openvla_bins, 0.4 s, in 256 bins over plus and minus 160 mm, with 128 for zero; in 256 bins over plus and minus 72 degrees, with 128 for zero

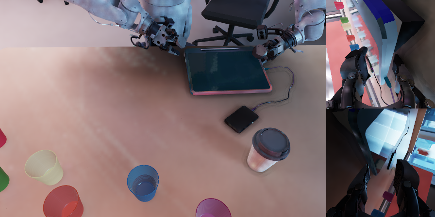R 70 -236 866, 84 51 20, 47 -49 -73, 42. L 388 -205 910, -85 51 15, 42 47 77, 39. Camera 597, -1 -64 -77

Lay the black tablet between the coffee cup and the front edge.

122 116 117 128 128 128 89 139 124 130 129 128 127 90
